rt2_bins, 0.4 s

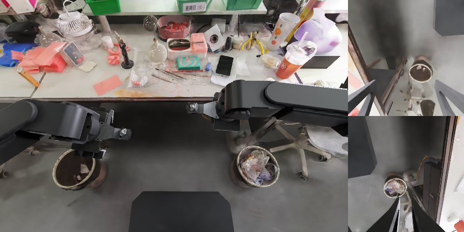R 457 -106 108, 25 1 -97, 96 -9 25, 17. L 403 239 107, 25 0 -97, -96 12 -25, 85. Base. Camera 218 25 538, 51 2 -86, 1 -100 -2

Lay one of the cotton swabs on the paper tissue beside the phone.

0 128 128 128 128 128 128 209 128 128 128 128 128 128 36 144 130 128
